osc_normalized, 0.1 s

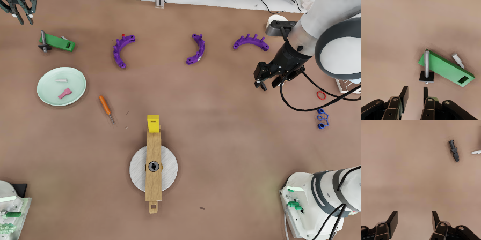R 339 -347 207, 0 1 -100, 3 -100 -1, 58. L 653 524 131, -22 7 -97, 23 -97 -12, 28. Camera -3 7 706, 38 -11 -92, -4 -99 10

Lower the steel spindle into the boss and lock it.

[0.000, 0.000, 0.000, 0.000, 0.000, 0.000, -0.30, 0.028, 0.013, -0.036, -0.027, 0.044, 0.007, 0.37]
